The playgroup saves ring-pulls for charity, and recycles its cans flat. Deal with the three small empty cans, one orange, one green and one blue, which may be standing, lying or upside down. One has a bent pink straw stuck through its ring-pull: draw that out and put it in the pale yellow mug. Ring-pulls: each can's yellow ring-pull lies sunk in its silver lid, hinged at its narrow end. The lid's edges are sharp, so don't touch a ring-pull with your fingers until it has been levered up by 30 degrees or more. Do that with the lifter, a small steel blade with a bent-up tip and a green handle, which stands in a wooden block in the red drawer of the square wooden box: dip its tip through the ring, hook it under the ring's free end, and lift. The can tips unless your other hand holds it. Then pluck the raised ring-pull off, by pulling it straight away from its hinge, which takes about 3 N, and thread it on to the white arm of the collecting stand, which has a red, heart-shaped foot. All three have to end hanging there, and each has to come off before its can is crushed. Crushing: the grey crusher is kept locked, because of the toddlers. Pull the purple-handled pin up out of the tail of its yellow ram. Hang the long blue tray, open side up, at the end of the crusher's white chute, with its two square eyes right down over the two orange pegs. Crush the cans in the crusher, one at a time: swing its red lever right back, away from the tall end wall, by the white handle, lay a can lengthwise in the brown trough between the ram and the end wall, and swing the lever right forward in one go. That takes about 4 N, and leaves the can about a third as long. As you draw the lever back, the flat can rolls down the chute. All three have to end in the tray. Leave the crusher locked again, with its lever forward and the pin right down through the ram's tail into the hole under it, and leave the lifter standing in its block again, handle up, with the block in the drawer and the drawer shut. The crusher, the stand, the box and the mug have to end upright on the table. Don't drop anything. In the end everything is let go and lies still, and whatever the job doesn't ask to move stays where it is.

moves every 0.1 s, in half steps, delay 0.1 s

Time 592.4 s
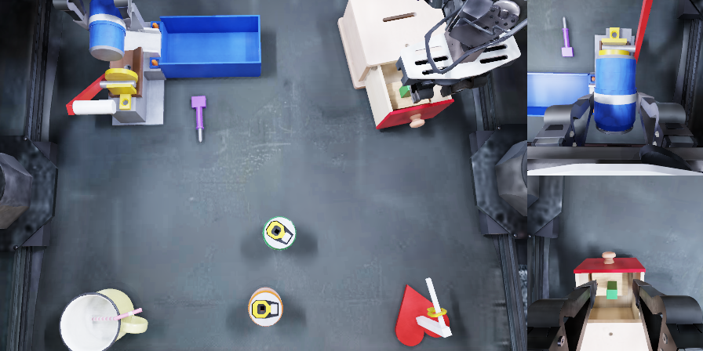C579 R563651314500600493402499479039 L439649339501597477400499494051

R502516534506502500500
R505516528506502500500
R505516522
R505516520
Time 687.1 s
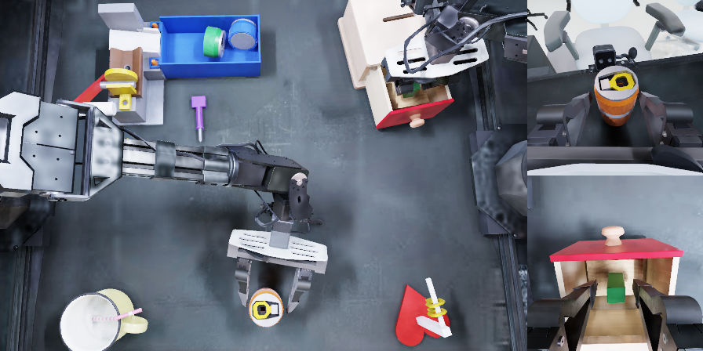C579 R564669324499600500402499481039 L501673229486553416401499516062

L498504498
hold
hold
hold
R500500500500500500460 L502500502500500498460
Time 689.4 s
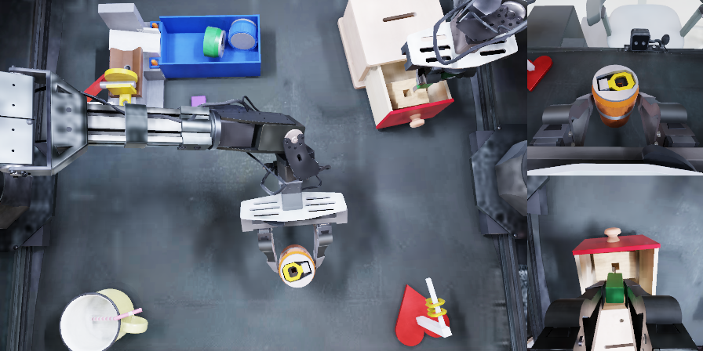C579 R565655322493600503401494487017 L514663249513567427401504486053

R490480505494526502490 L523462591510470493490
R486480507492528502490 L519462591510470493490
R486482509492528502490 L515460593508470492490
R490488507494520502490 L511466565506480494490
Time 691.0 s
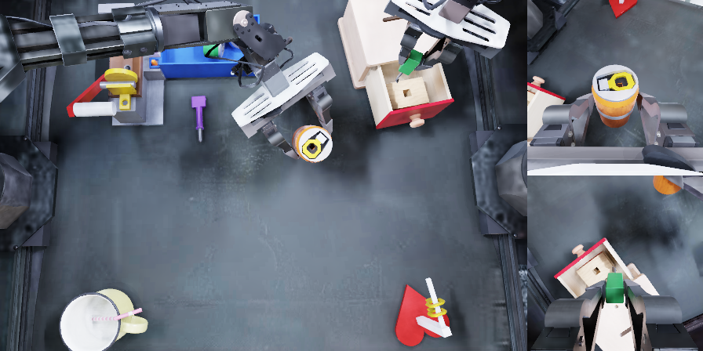C579 R554643324490599491410494542017 L519655295548575455421515441053

R474476503494516500490 L489472568508478494490
R470472504494522502490 L486472571508476494490
R464466504492526502490 L482470587508470494490
R460462504490526501490 L477468597510468495490
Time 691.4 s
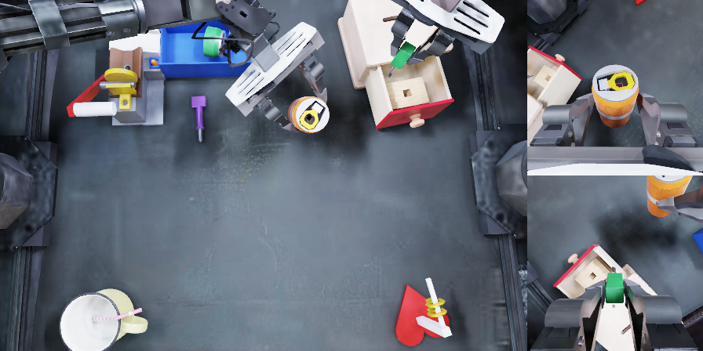C579 R549639324489599489416496555017 L518653306554576464429519432053

R458462504490528501490 L477470597512466495490
R460464504492526502490 L480472587510470495490
R456460504490530501490 L484470583512470493490
R450452503488534501490 L486472583512468493490
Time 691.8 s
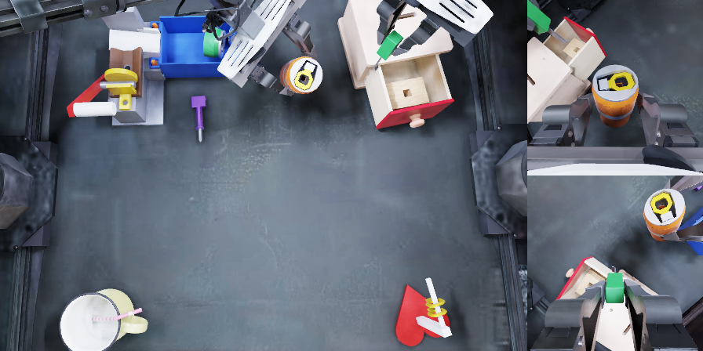C579 R543633325486598485428500569017 L515651322561577479443523421053

R446450505488538501490 L489474560510476495490
R444452503486538503490 L492478534506488496490
R448456503486538503490 L493480514504496496490
R450458503486540501490 L496480510504496496490
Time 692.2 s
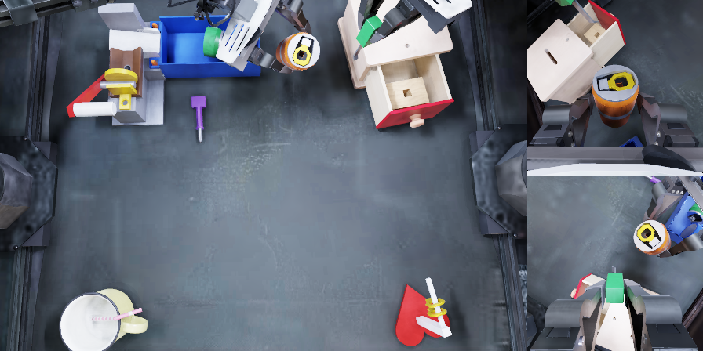C579 R534625326481596481447506585017 L515650330563577489452527417053

R452462504488540501490 L496480508
R454464502488538503490 L496480508
R458472502488538503490 L498484506
R464476502486540503490 L498490506
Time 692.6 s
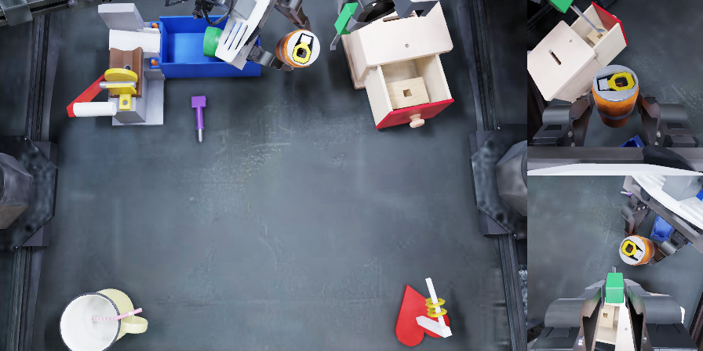C579 R525619326475595479475514596017 L514648330564576490453529417053

R468484500486540501490 L498496504
R472490501488540503490 L498500504
R478500503488538503490
R482508503490534503490
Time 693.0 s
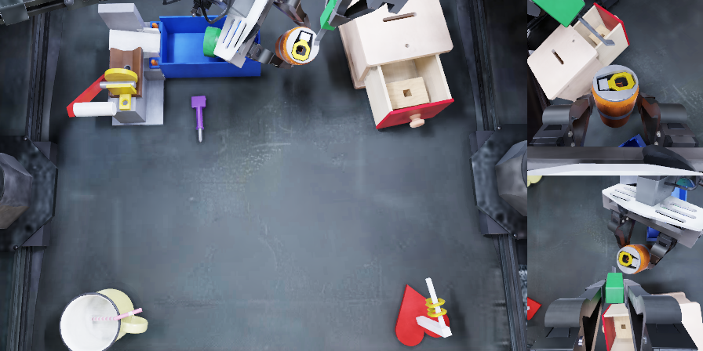C579 R521618327470593479497521598017 L514648331565576491454529416053

R492510500492522502490
R496510500496512502490
R498508502498506502490
R500510504
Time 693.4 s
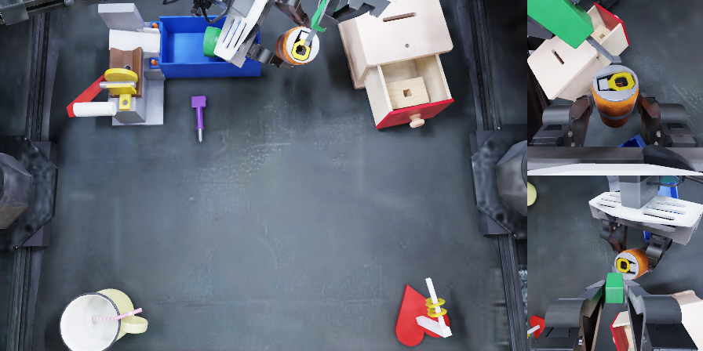C579 R519620327467592479509525596017 L514648331565576491454529416053

R500510504498504500490
R500512506
R502510504
R502506504
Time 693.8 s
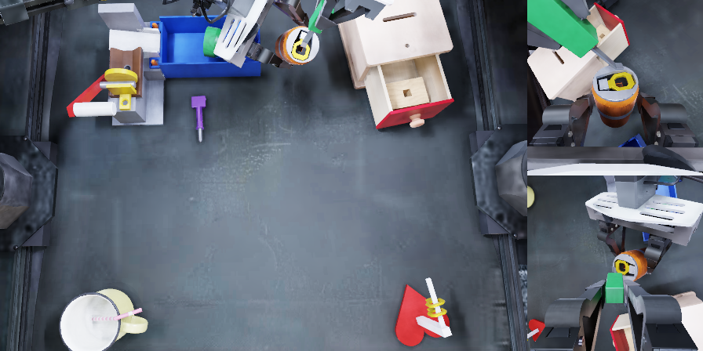C579 R518622328466592480510525596017 L514648331565576491454529416053

hold
R504502502
R504500502
R504500502
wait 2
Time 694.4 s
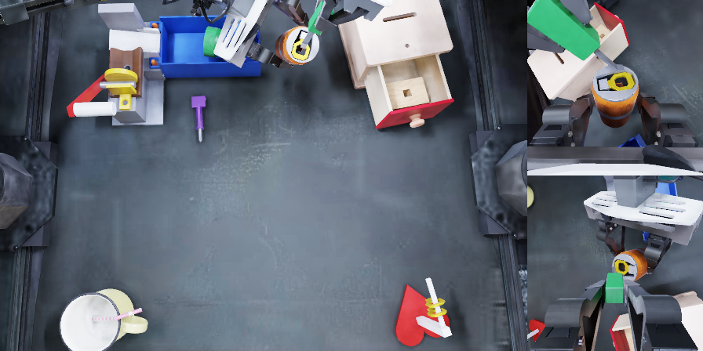C579 R519623328466592479511526596017 L514648331565576491454529416053

hold
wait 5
R500504502498502498490
R502510504
R502510504498502496490
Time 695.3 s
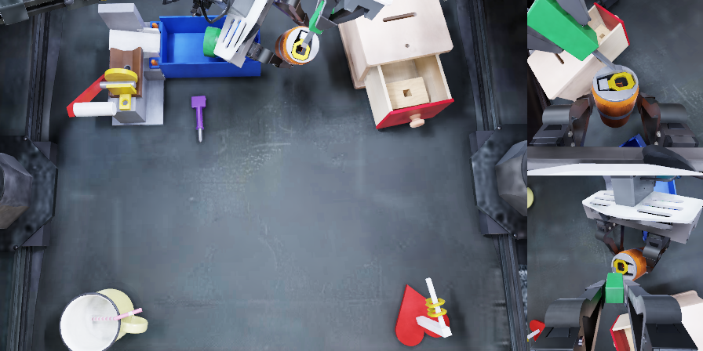C579 R519623328466592479512526596017 L514648331565576491454529416053

R500514506
R498516506
R496514508
R498516508502500496490
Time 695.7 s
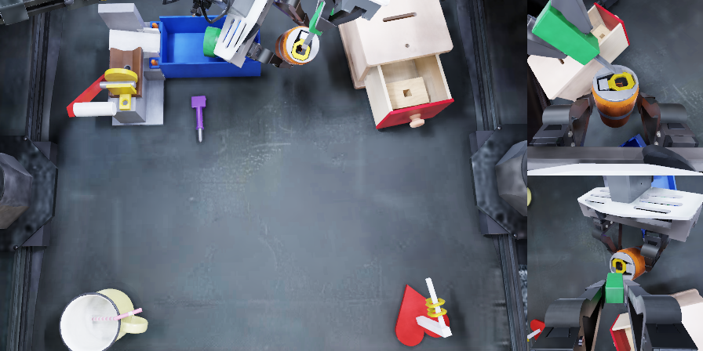C579 R519625329467592478513527595017 L514648331565576491454529416053

R498518508
R496516508
R496516506
R496516506
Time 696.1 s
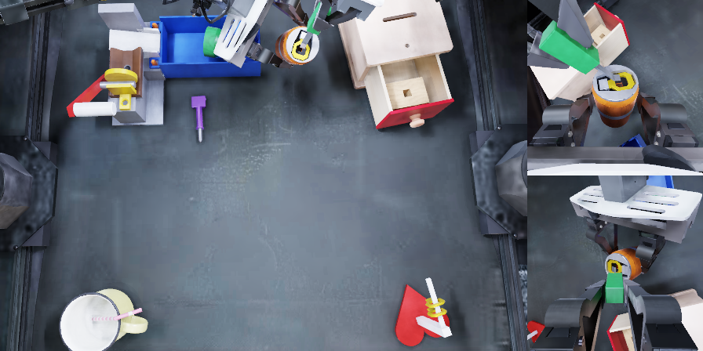C579 R518627330468593479514526596017 L514648331565576491454529416053

R496516506502498496490
R498516506
R496514506
R496516508
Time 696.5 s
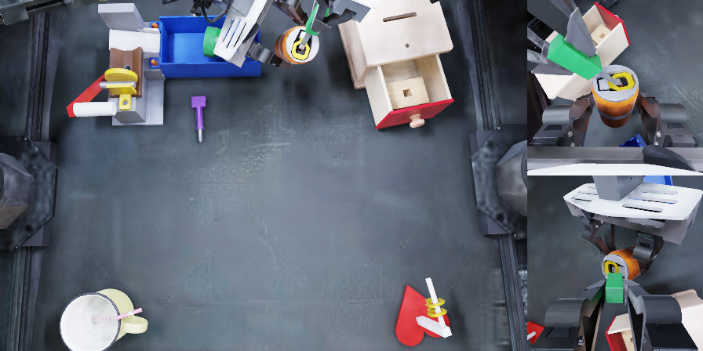C579 R518628331469593479514526595017 L514648331565576491454530416053

R500500500500500500490
R500500500 L502500494
L502498494
hold
R498502500
R496506500500498500490
R496508500
R496508498498496500490
R496508494496496500490 L500502496
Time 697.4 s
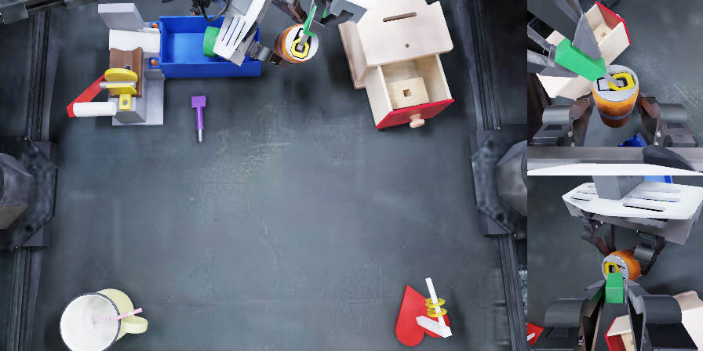C579 R517630331469593479514527595017 L514648331565576491454529416053

R494506492494496500490
R496506494
R498504496
hold
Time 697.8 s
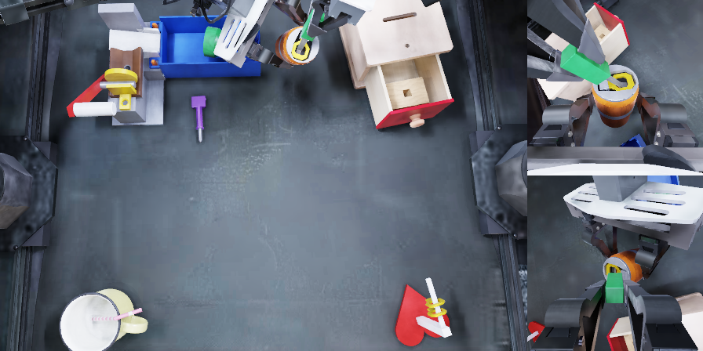C579 R517630330469592476513529595017 L514648331565576491454529416053

L498500504
hold
L498500504
hold
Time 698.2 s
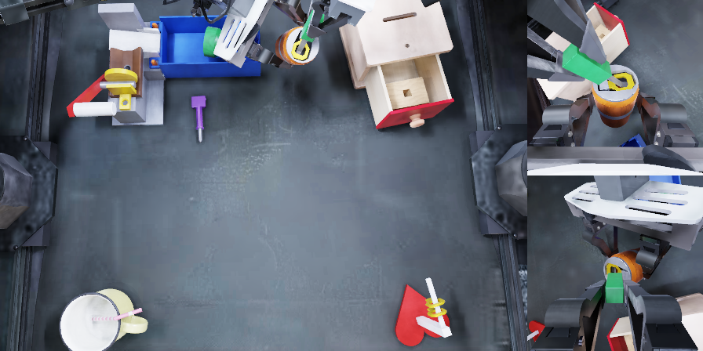C579 R517631329469592475512530595017 L514648331565576491454529416053

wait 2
R500500500
R500498496498500500490
R500498496
R502498496
R502494494
R502490494
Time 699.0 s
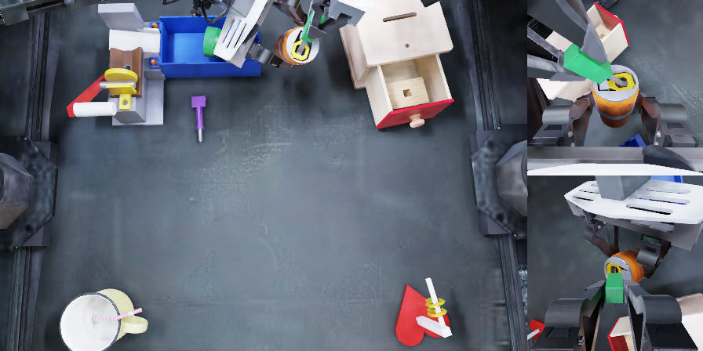C579 R517631329470592475512530595017 L514648331565576491454529416053

R504484492
R504480494500502504490
R502482496
R502484494
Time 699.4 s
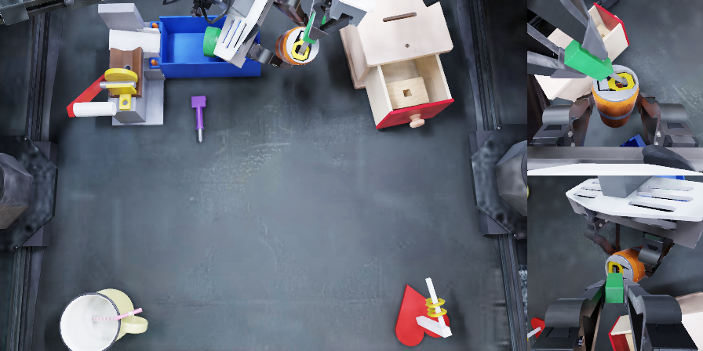C579 R517630329470592474512530595017 L514648331565576491454529416053

R502486496
R502488496
R502488496
R502488496
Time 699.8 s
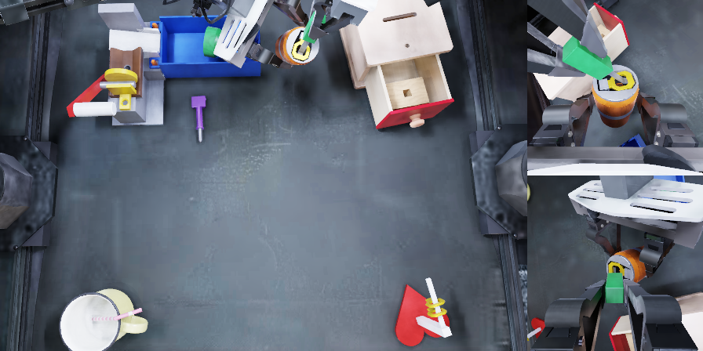C579 R517630329470592474512530595017 L514648331565576491454529416053

R502490496
R502496496
L500504502
L500504502
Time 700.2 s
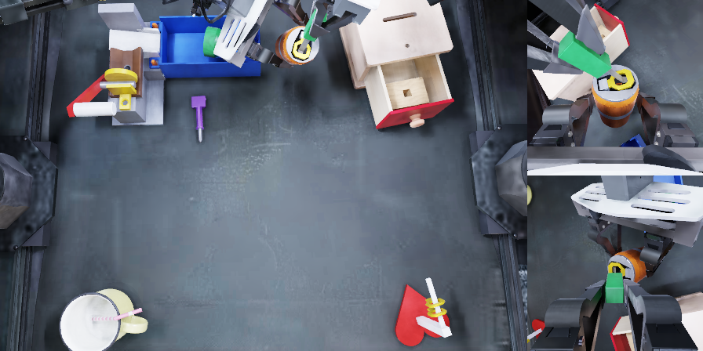C579 R517628328468592475512530595017 L514647331565576491454530416053

L500504502
L500504502
hold
R502498500
R502494498
R502492498
R504490498
R502488500
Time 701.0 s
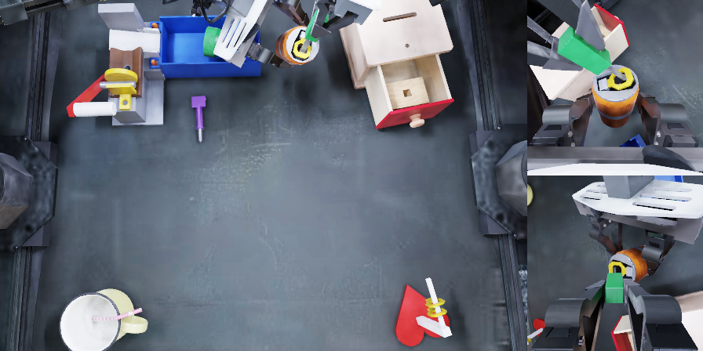C579 R518628328469592474512531594017 L514647331565576491454530416053

R502486502504500502490
R502486502
R504486504506502502490
R504488506
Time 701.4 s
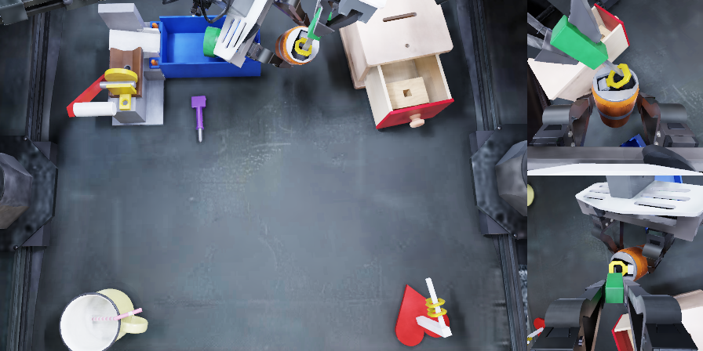C579 R519626328468592476513529595017 L514647331565576491454530416053

R504488506
R502494504
R500494504
R500494504
R500494504
R500494502
R500494504
R498494504
hold
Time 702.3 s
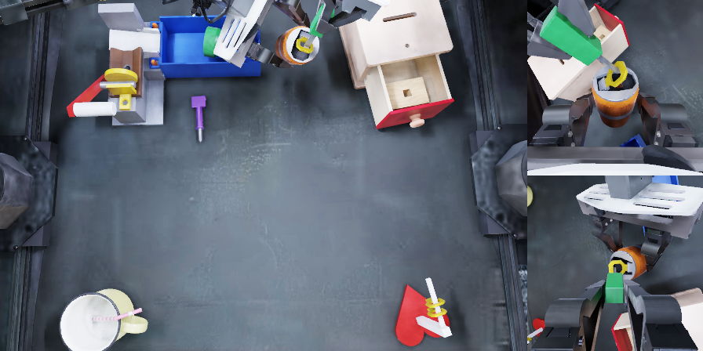C579 R519625328468592477513528595017 L514648331565576491454530416053

hold
hold
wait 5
R504498504504502500490
R506496508508502500490
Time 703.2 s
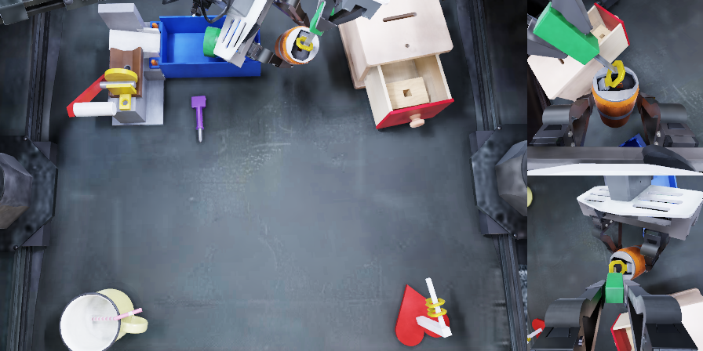C579 R519625329468592478513528595017 L514648331565576491454529416053

R507492512510502501490
R509490512510504499490 L502498498
R513482513510504499490 L502498496
R515470515512504501490 L502498494
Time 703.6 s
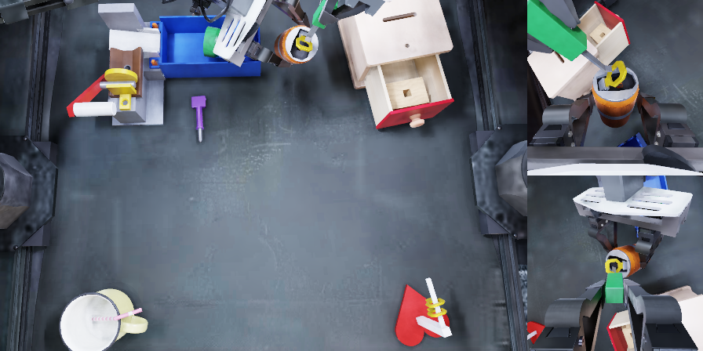C579 R520623331467593483515523596017 L514648331565576491454529416053

R515460511512496501490 L502496496
R517454511510492501490 L502496496
R518462507510478499490 L502498496
R518474505512468499490 L500498496
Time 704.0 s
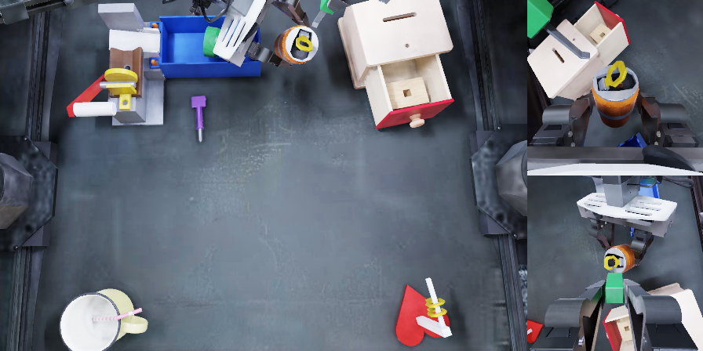C579 R522616332467593487512518598017 L514648331565576491454529416053

R520490503514460497490 L502498496
R522502501514460497490 L502498498
R528510499514458497490 L502498498
R532516498514458497490 L500498498
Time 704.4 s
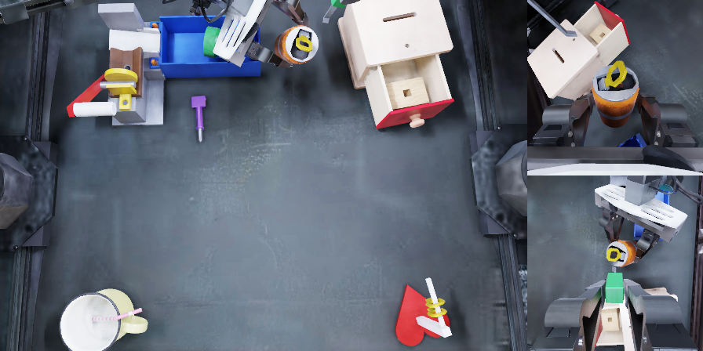C579 R525613331470594487488510599017 L514648331565576491454529416053

R540528496514458495490
R542536496514460493490
R546544494514460493490
R548548492514460495490
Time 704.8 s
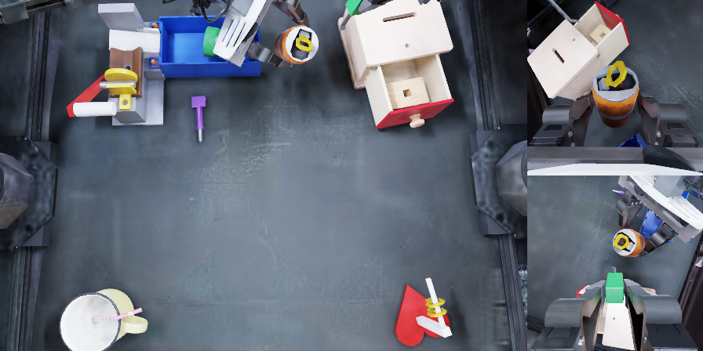C579 R531617330475596488459501591017 L514648331565576491454529416053

R550552493512460495490
R552556493512458493490
R554560493514458493490
R556562493514458493490
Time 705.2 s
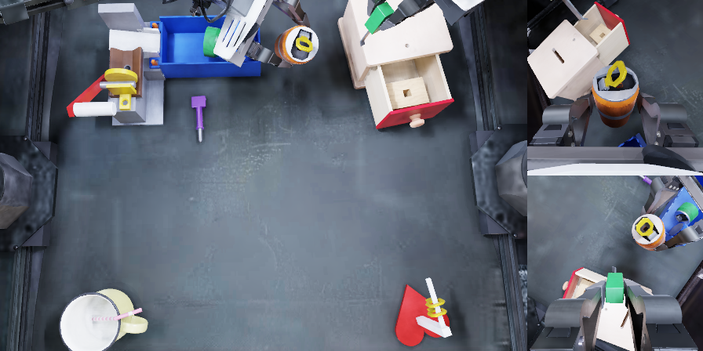C579 R538624328479597489439495579017 L514648331565576491454529416053

R556564493514458495490
R556566493514460493490
R554566493514460493490
R552566493512458493490
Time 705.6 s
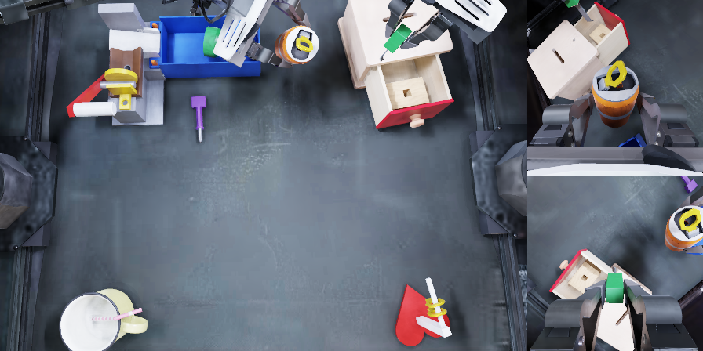C579 R548634326483598494419489558017 L514648331565576491454529416053

R552564493512456493490
R550562495514458493490
R548560494514458495490
R546558494514458495490
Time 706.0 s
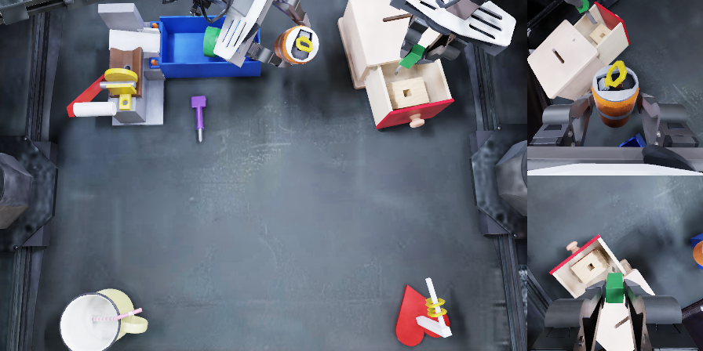C579 R555642324485599498407487533017 L514648331565576491454529416053

R542554494512458493490
R538550494512458493490
R534544496512456493490
R530540496514456493490
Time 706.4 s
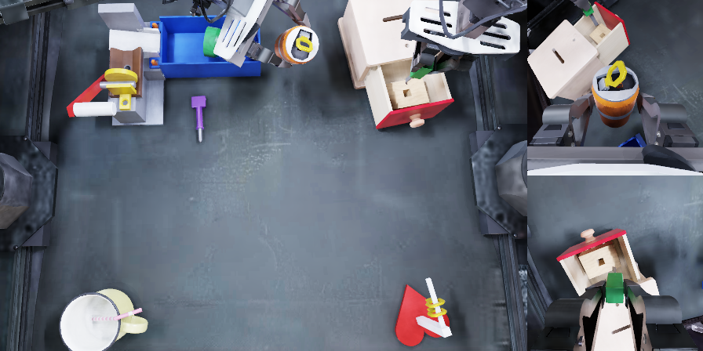C579 R561649323486599503401486507017 L514648331565576491454529416053

R522536497512458493490
R518536497512460493490
R512528497506474492490
R508526496502486494490
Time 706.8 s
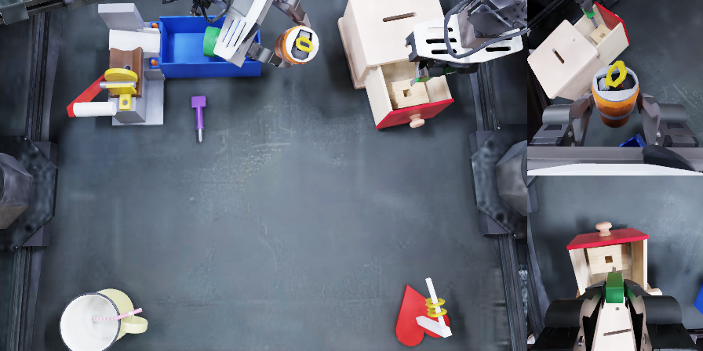C579 R563652324487599507402488487017 L514648331565576491454529416053

R506528496500492494490
R506532496500492494490
R506534496500492494490
R506532496500492494490
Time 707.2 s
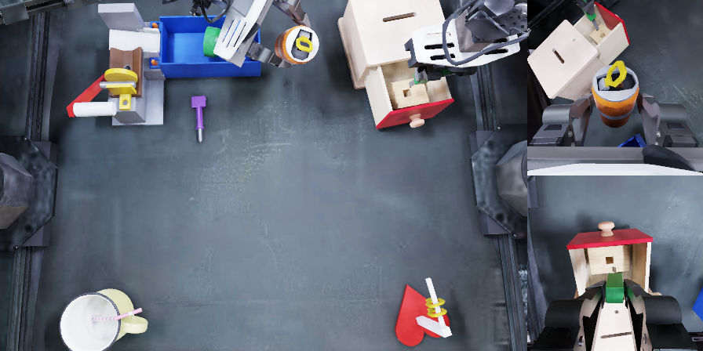C579 R563654324486599508402488483017 L514648331565576491454529416053

R506528496500492494490
R506524496498494494490
R508520496498494494490
R508518496498494494490
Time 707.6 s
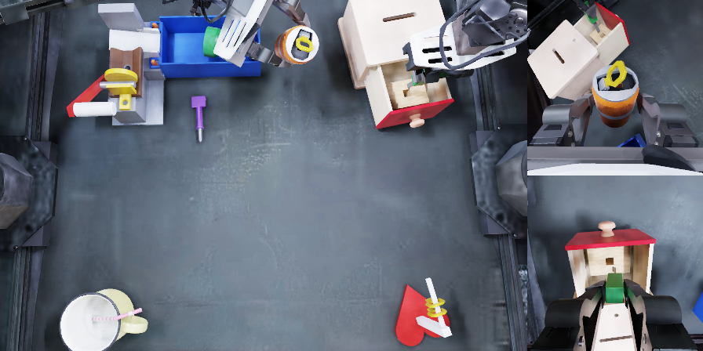C579 R563656324486599509402488482017 L514648331565576491454529416053

R506518494498496494490
R508518496498496494490
R504514496
R504508498
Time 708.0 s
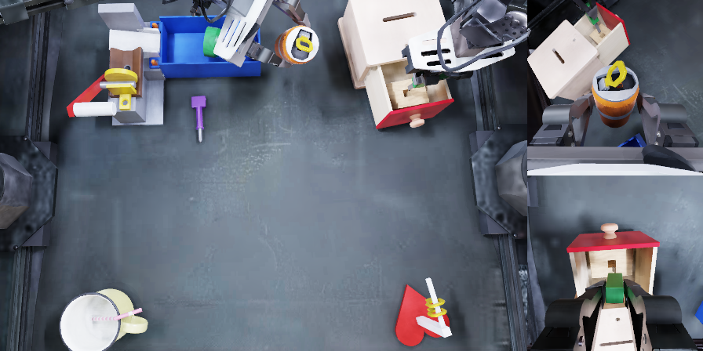C579 R564657323488599508402490481017 L514648331565576491454529416053

R502504498
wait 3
R500502500
R498502500500502502490
R498504500498502500490
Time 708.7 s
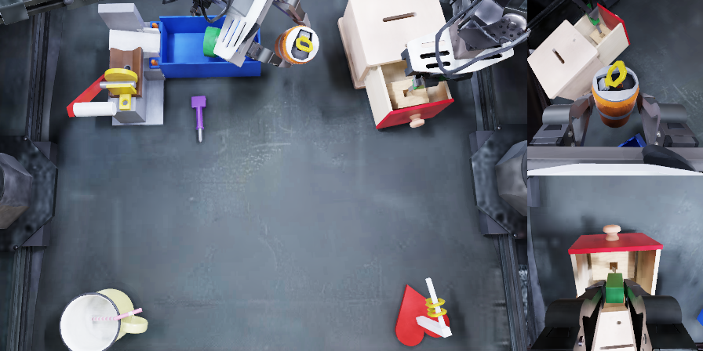C579 R564658323489599508402491480017 L514648331565576491454529416053

R498506500
R498510500
R498514500498502498490
R498512500
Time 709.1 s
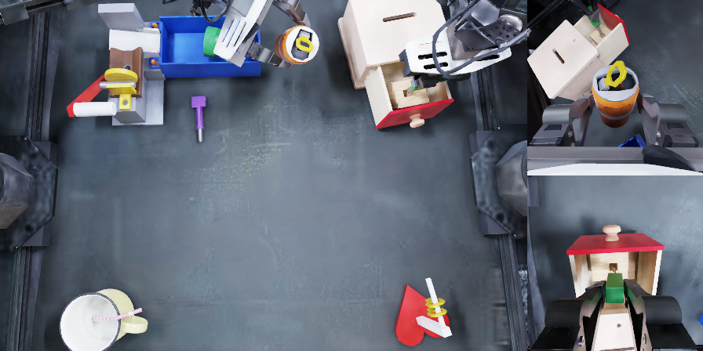C579 R564659323490599507402491480017 L514648331565576491454529416053

R498514500496502498490
R498514502496502498490
R498512502
R498512504498502498490
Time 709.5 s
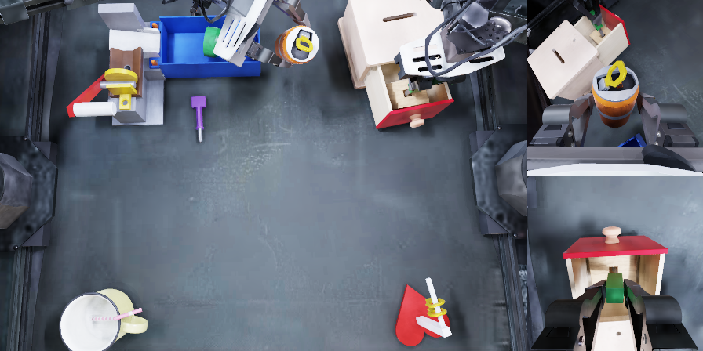C579 R564662323492600505402493480017 L514648331565576491454529416053

R498514504498502498490
R498512502
R498512502498502498490
R500514502496502498490
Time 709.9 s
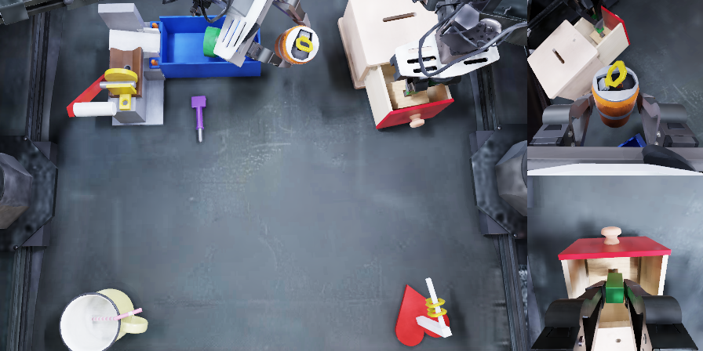C579 R563664323493600504402494481017 L514648331565576491454529416053

R500512502
R498512502498502498490
R498514502
R498512504498502498490
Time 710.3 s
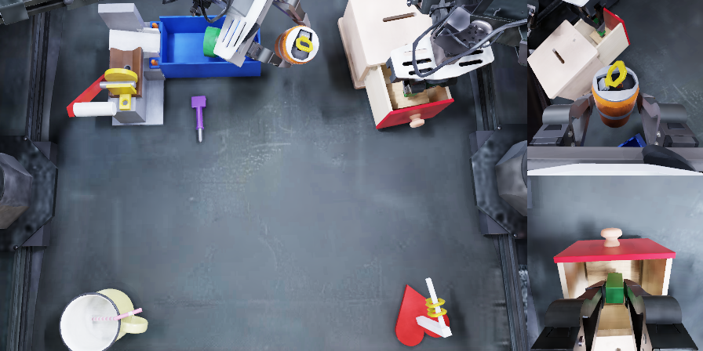C579 R563667323495600503402495480017 L514648331565576491454529416053

R500512502
R500514502498502498490
R500510502
R500504502
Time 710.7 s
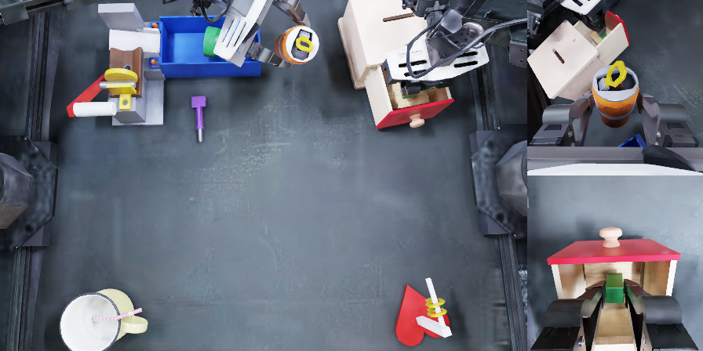C579 R563669324496600502402497480017 L514648331565576491454529416053

R500500500
hold
hold
hold
R500500500500500500521 L508502490488498499490
